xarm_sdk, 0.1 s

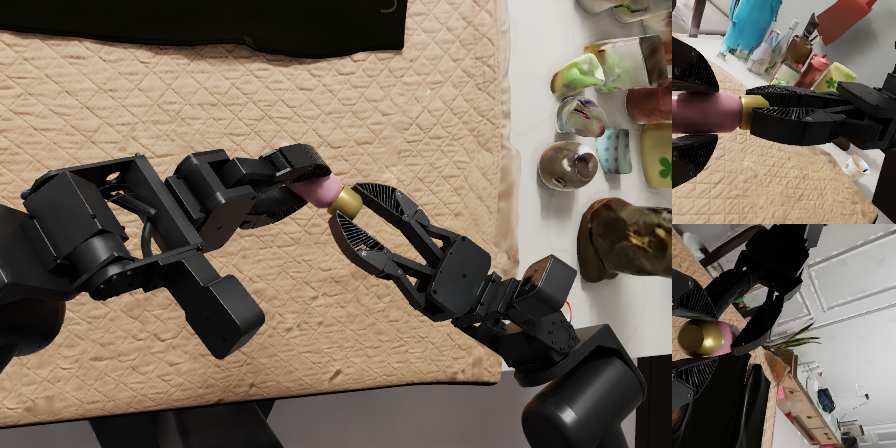R 262 -45 287, 56 79 -26, 74 -61 -27, 33. L 289 2 274, 17 -86 -47, -68 25 -69, 38. Camera 301 205 870, -9 -37 -92, 4 -93 37
right.set_servo_cartesian([262.0, -44.7, 287.4, -134.1, -68.2, 6.8])
right.set_gripper_position(270)
left.set_servo_cartesian([288.7, 1.6, 273.6, -124.5, -33.0, -148.6])
left.set_gripper_position(309)

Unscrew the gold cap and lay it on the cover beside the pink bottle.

right.set_servo_cartesian([260.3, -43.5, 286.3, -197.8, -74.0, 73.3])
right.set_gripper_position(139)
left.set_servo_cartesian([288.7, 1.6, 273.5, -124.5, -33.0, -148.6])
left.set_gripper_position(179)
